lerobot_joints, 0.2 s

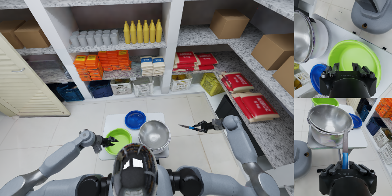R joints -119 10 81 93 31 5 -75, 385 -423 210, 29 60 -75, 96 -19 23, 20. L joints 144 -4 -94 -133 11 -21 54, 320 208 161, 20 -43 -88, -40 78 -48, 40. Camera -75 -36 1205, 63 -2 -78, -6 -100 -2
{"right_j1.pos": -118.7, "right_j2.pos": 9.7, "right_j3.pos": 80.6, "right_j4.pos": 93.3, "right_j5.pos": 31.5, "right_j6.pos": 5.3, "right_j7.pos": -75.2, "right_grip.pos": 19, "left_j1.pos": 143.7, "left_j2.pos": -4.0, "left_j3.pos": -94.2, "left_j4.pos": -132.6, "left_j5.pos": 11.4, "left_j6.pos": -20.8, "left_j7.pos": 54.3, "left_grip.pos": 39}

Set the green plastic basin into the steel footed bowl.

{"right_j1.pos": -118.7, "right_j2.pos": 9.7, "right_j3.pos": 80.6, "right_j4.pos": 93.3, "right_j5.pos": 31.5, "right_j6.pos": 5.3, "right_j7.pos": -75.2, "right_grip.pos": 0, "left_j1.pos": 144.5, "left_j2.pos": -13.1, "left_j3.pos": -94.4, "left_j4.pos": -132.9, "left_j5.pos": 13.7, "left_j6.pos": -23.1, "left_j7.pos": 58.0, "left_grip.pos": 49}
